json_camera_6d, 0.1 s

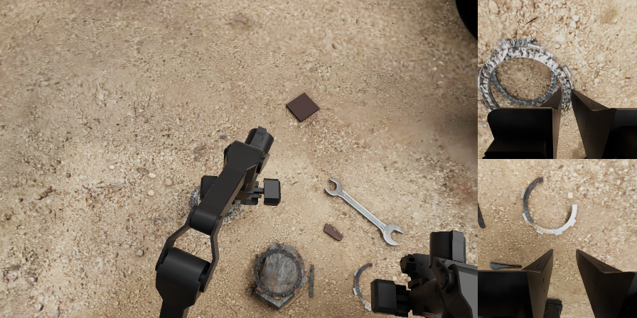R 349 308 802, -1 47 89, 99 12 -5, 29. L -2 105 970, -8 43 90, 100 5 6, 10. Camera 958, 0 -44 -90
{"right": {"position": [0.349, 0.308, 0.802], "rotation": [0.126, -0.877, 0.463, 0.992, 0.117, -0.048], "gripper": 0.029}, "left": {"position": [-0.002, 0.105, 0.970], "rotation": [0.019, -0.902, 0.430, 0.997, 0.050, 0.062], "gripper": 0.010}}

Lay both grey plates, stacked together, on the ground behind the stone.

{"right": {"position": [0.349, 0.308, 0.802], "rotation": [0.126, -0.877, 0.463, 0.992, 0.117, -0.048], "gripper": 0.029}, "left": {"position": [0.007, 0.106, 0.967], "rotation": [0.019, -0.902, 0.431, 0.997, 0.050, 0.062], "gripper": 0.000}}
